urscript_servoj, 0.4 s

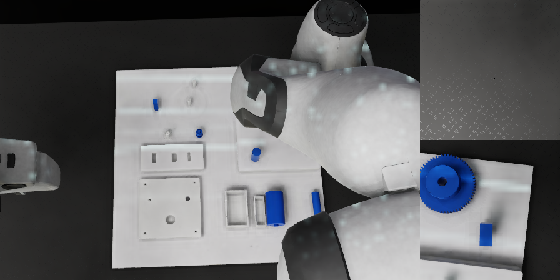R joints 29 23 -24 -131 20 153 29, 532 -211 97, 3 1 -100, 10 -100 0, 30. L joints -8 -2 15 -159 1 156 51, 382 296 128, -1 -1 -100, 1 -100 1, 33. Camera 147 -23 1006, 32 -2 -95, -6 -100 0
servoj([0.5143, 0.3970, -0.4125, -2.2911, 0.3480, 2.6703, 0.5118]) # right
rq_move(156) # right
servoj([-0.1317, -0.0340, 0.2606, -2.7678, 0.0130, 2.7181, 0.8861]) # left
rq_move(146) # left

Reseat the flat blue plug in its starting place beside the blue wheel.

servoj([0.5055, 0.4595, -0.3958, -2.2386, 0.3700, 2.6405, 0.5249]) # right
rq_move(158) # right
servoj([-0.1219, -0.0825, 0.2668, -2.8149, 0.0543, 2.7367, 0.8771]) # left
